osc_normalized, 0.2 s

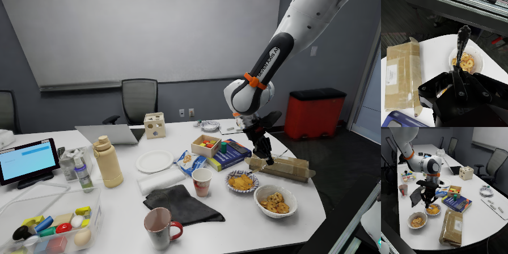R 366 8 171, -51 -15 -85, -32 95 2, 7. Camera 18 590 630, 77 -48 -42, -56 -83 -7

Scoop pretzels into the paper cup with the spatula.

[-0.030, -0.035, -0.027, -0.035, 0.116, 0.056, 0.99]
